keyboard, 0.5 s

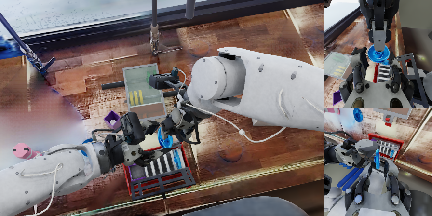R 20 682 211, -39 91 -16, 84 42 34, 33. L 1 705 206, 90 24 37, 38 0 -92, 58. Camera 898, 0 92 38, 100 0 0

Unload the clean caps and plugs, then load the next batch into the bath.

R> a3 r2 i1 q1 l2 x3 L> r2 w1 x41
